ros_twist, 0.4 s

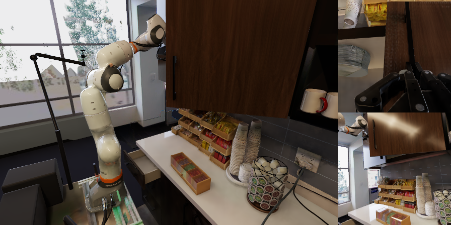R 595 173 821, 69 -5 -72, 6 100 0, 10. Camera -129 -869 929, 46 81 -36, 87 -50 0

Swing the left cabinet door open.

twist: {linear: {x: -0.092, y: 0.017, z: 0.002}, angular: {x: 0.00, y: 0.00, z: -0.17}}
gripper: {position: 0.000}
